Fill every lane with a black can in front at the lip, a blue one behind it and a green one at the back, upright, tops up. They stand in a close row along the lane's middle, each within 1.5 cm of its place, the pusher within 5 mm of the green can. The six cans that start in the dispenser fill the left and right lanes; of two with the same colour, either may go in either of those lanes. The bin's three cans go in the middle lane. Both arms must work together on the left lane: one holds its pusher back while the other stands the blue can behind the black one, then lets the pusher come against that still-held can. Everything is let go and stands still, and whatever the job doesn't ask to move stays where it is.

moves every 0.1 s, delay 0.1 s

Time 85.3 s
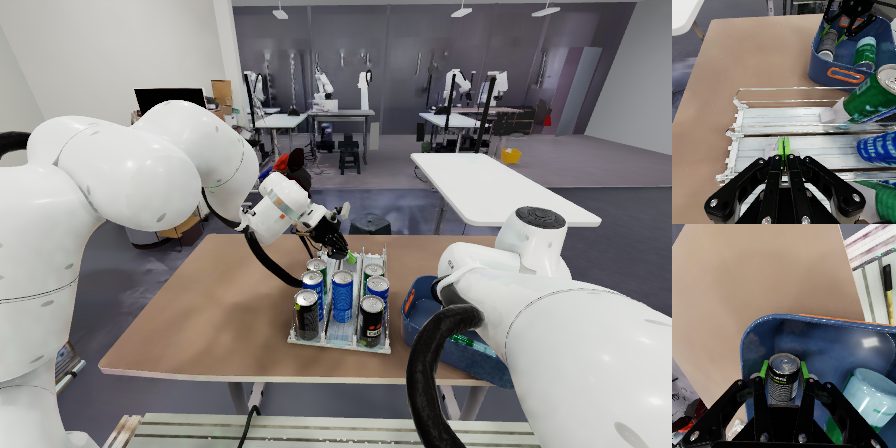C528 R596634369514595527458531415053e552543241 L516627421570571490486500401001e434525328

R493495488493500504490
R495499490491500505490
R496501494488500506490e495485525
R496500494487500506490e495482530
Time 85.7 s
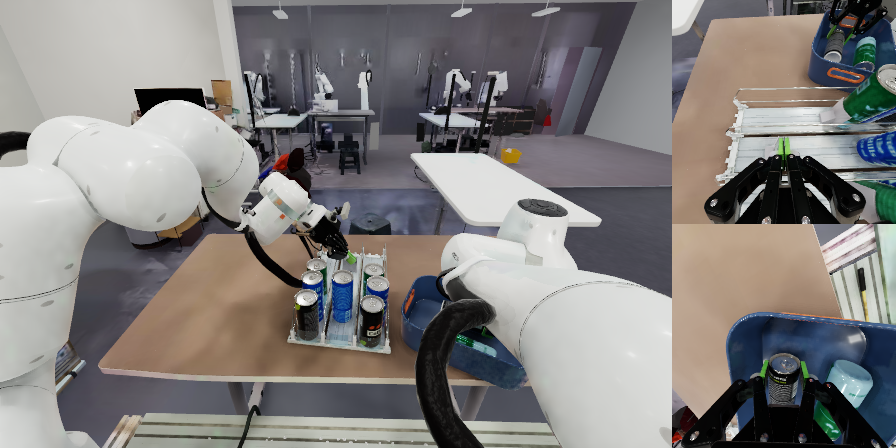C528 R593634364510598519456521413053e553543240 L516627421570571490486500401001e434525328

R496499495489500505490
R496499496492499504490
R497501496494499503490
R499500498496500502490
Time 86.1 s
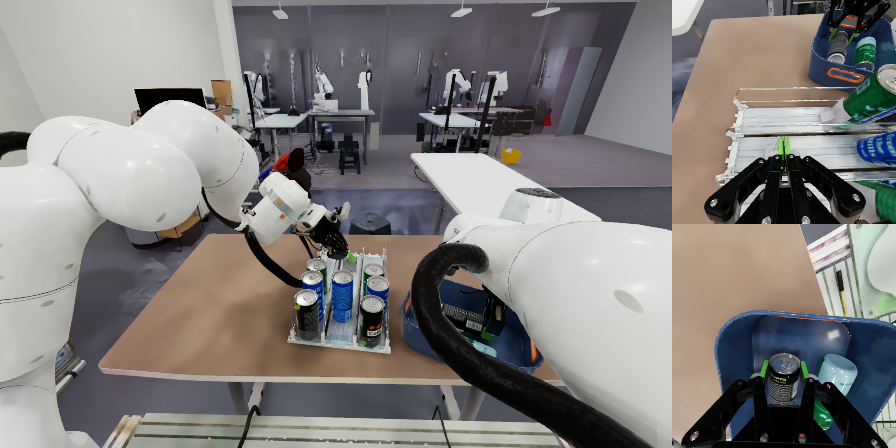C528 R591634361502600502455503411053e552536251 L516627421570571490486500401001e434525328

R500499501499500501514
R499499501500500500506
R499500500502500503506
R499500500503500506500
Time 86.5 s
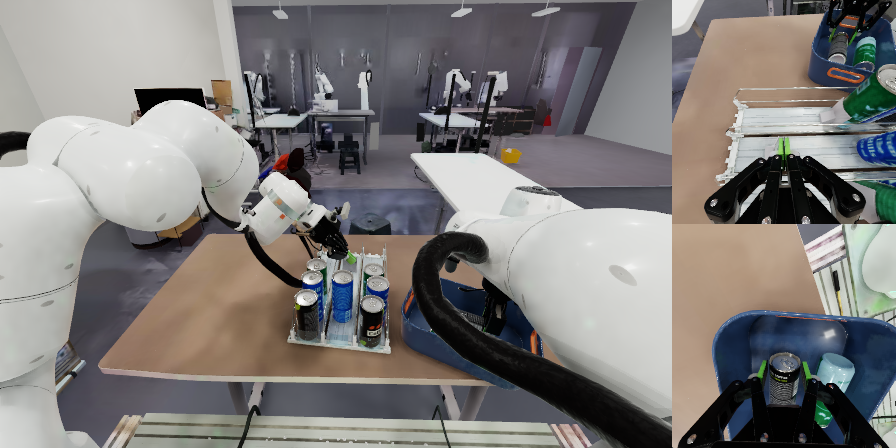C528 R591634361501600500455500411059e553535253 L516627421570571490486500401001e434525328

R500501499505499511500e506495498
R499501500506499513500e508492499
R499501501507500515500
R498501500508500516500
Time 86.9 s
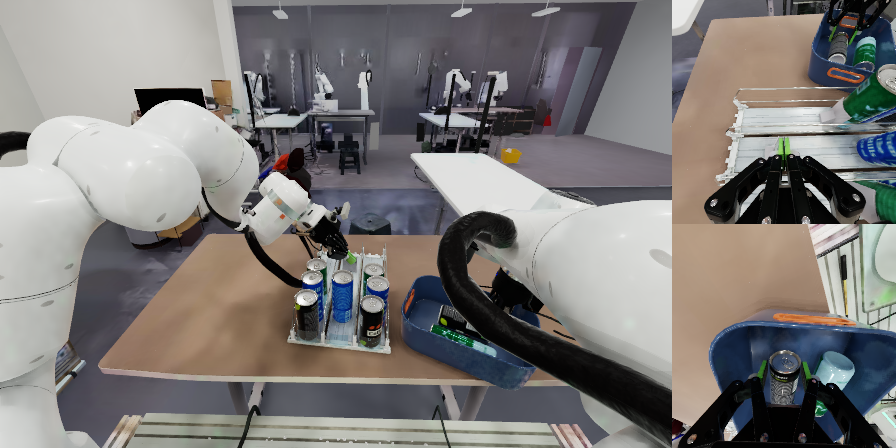C528 R591634361487599507455500411058e554533252 L516627421570571490486500401001e434525328

R499501501508500516500
R500501500508500515500
R499500501506500512500
R499501500505500510500
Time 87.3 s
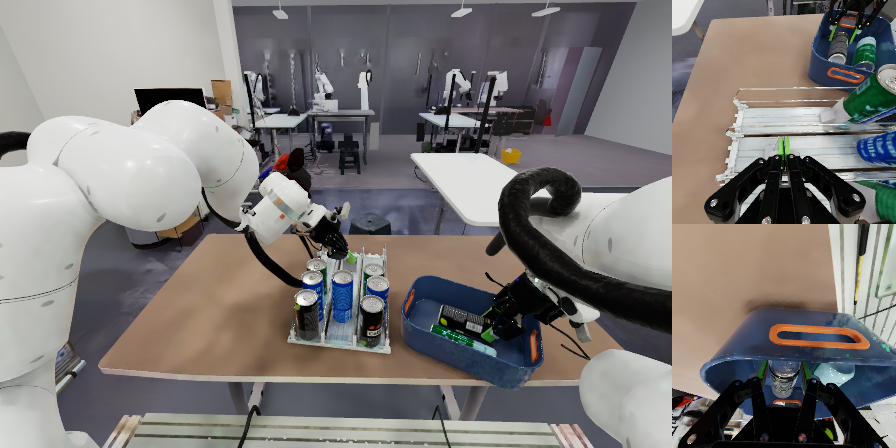C528 R590634362465592517455500411058e560527253 L516627421570571490486500401001e434525328

R499501500503499506500
R500501500502499504500
R500500501501500501460
R500500501500500501460
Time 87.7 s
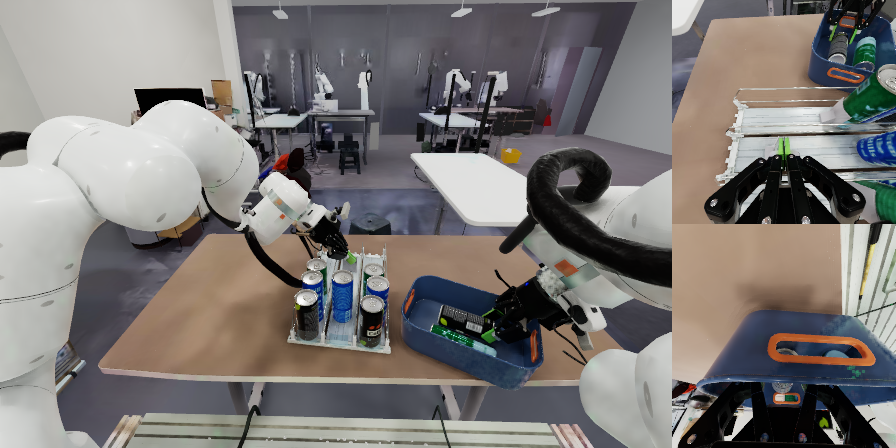C528 R590634362456587522456500410057e563524256 L516627421570571490486500401001e434525328

R500501500500500500460
R500501500500500500460e496502501
R500501500500500500460
R500501500500500500460
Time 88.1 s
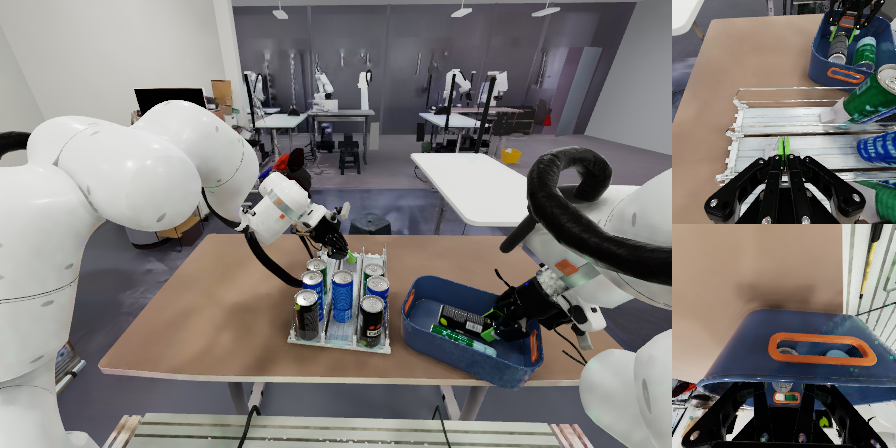C528 R590634362456587522455500410053e563524256 L516627421570571490486500401001e434525328

R500492499
R500483499
R500469500
R499462500
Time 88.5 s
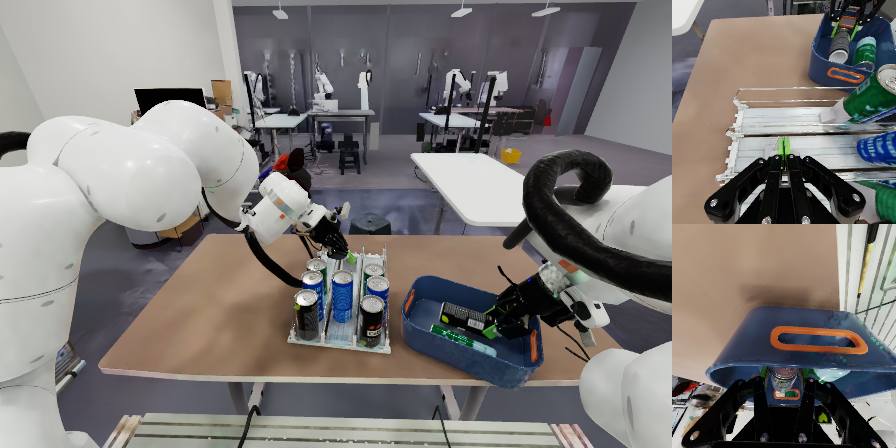C528 R590630362456587522456500410053e561526254 L516627421570571490486500401001e434525328

R499462500
R499466499
R500476499
R500482499
